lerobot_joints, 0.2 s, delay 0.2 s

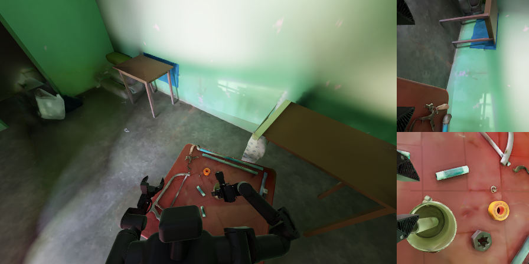R joints -13 -62 15 -128 -129 63 -68, 359 -226 163, 36 16 -92, 30 -95 -5, 49. L joints 20 13 2 -137 13 37 -2, 478 217 195, 95 -16 -27, -16 -99 1, 108. Camera -46 -55 1262, 66 -4 -75, -4 -100 2
{"right_j1.pos": -13.2, "right_j2.pos": -62.3, "right_j3.pos": 14.6, "right_j4.pos": -128.3, "right_j5.pos": -129.4, "right_j6.pos": 63.3, "right_j7.pos": -68.4, "right_grip.pos": 45, "left_j1.pos": 20.3, "left_j2.pos": 12.8, "left_j3.pos": 1.8, "left_j4.pos": -136.7, "left_j5.pos": 12.9, "left_j6.pos": 37.3, "left_j7.pos": -1.6, "left_grip.pos": 100}

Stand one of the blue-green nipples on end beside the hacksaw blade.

{"right_j1.pos": -36.8, "right_j2.pos": -56.2, "right_j3.pos": 47.3, "right_j4.pos": -117.6, "right_j5.pos": -148.8, "right_j6.pos": 54.0, "right_j7.pos": -90.1, "right_grip.pos": 44, "left_j1.pos": 20.3, "left_j2.pos": 12.8, "left_j3.pos": 1.8, "left_j4.pos": -136.7, "left_j5.pos": 12.9, "left_j6.pos": 37.3, "left_j7.pos": -1.6, "left_grip.pos": 100}
